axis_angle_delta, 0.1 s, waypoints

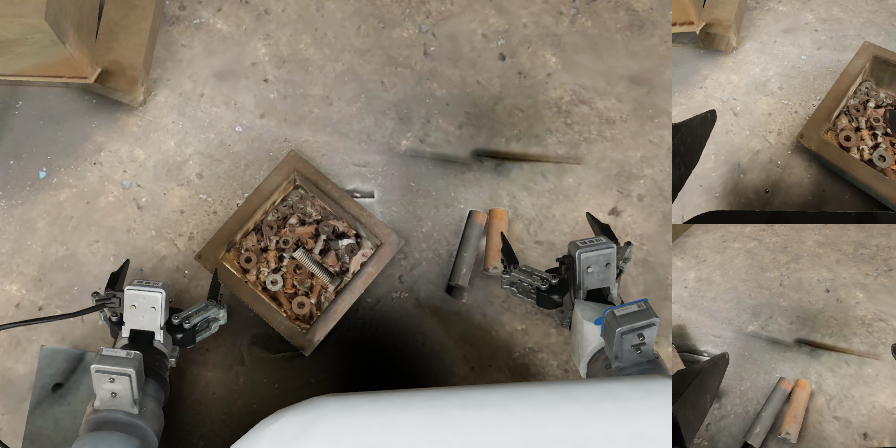R 311 -213 231, 81 13 -57, 16 -99 1, 101. L 290 219 213, 79 -11 -60, -15 -99 -2, 101. Camera 106 40 1189, 22 -1 -98, -6 -100 0

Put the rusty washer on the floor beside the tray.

left position: 0.1 -0.4 -0.6; rotation: 0.16 0.73 -0.67 2.7; gripper: 6.2
